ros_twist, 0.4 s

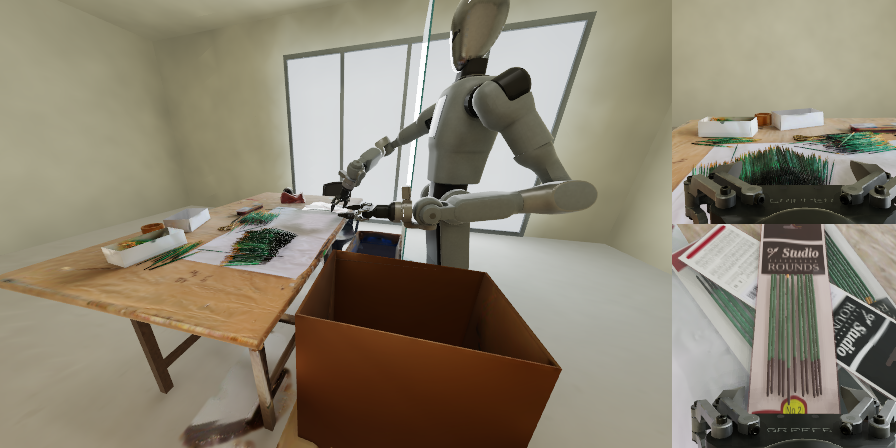R 508 -299 9, 34 -37 -87, -73 -68 0, 89. L 469 217 152, 97 -24 -7, -24 -97 0, 102. Camera 455 953 362, 4 -94 -34, -100 -5 0

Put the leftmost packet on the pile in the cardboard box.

right_twist: {linear: {x: 0.000, y: 0.002, z: 0.014}, angular: {x: 0.00, y: 0.00, z: 0.00}}
right_gripper: {position: 0.071}
left_twist: {linear: {x: 0.000, y: 0.000, z: 0.000}, angular: {x: 0.00, y: 0.00, z: 0.00}}
left_gripper: {position: 0.102}
